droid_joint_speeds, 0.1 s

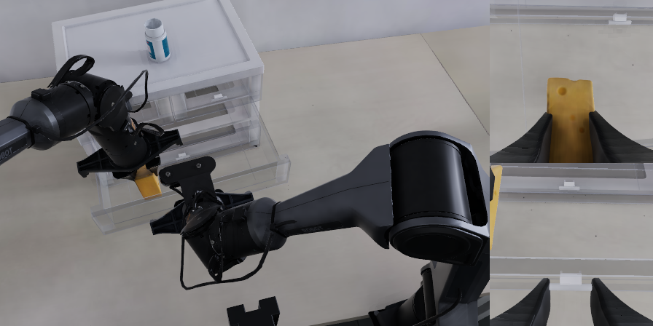R joints 64 106 -58 -62 43 109, 246 16 105, 66 8 -75, 14 -99 2, 29. L joints -36 100 -70 -1 55 -40, 305 101 140, 14 -10 -99, 15 -98 12, 24. Camera -109 -3 730, 56 -10 -82, -17 -98 0

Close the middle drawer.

[0.00, 0.00, 0.00, 0.00, 0.00, 0.00, 0.82, 0.00, 0.05, 0.01, 0.00, -0.04, 0.00, 0.81]
